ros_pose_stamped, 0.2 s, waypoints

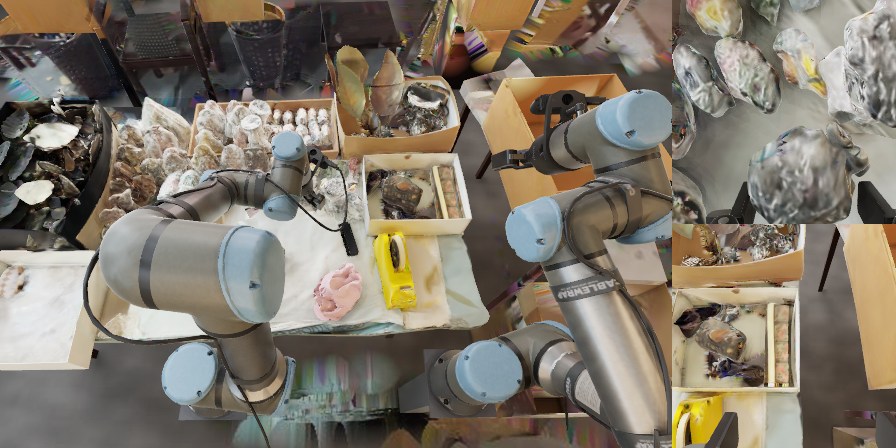R 371 -366 407, 46 -1 -89, 2 -100 2, 88. L 496 93 65, 14 -9 -99, -55 -83 0, 69. Camera -108 22 1032, 48 -2 -88, -1 -100 1
right_pose: {position: {x: 0.3712, y: -0.3660, z: 0.4067}, orientation: {x: 0.971, y: 0.012, z: 0.238, w: 0.008}}
right_gripper: {position: 0.0876}
left_pose: {position: {x: 0.4956, y: 0.0927, z: 0.0653}, orientation: {x: 0.953, y: -0.289, z: 0.083, w: 0.024}}
left_gripper: {position: 0.0689}

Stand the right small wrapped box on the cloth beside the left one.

left_pose: {position: {x: 0.4926, y: 0.0942, z: 0.0692}, orientation: {x: 0.954, y: -0.288, z: 0.083, w: 0.024}}
left_gripper: {position: 0.0283}
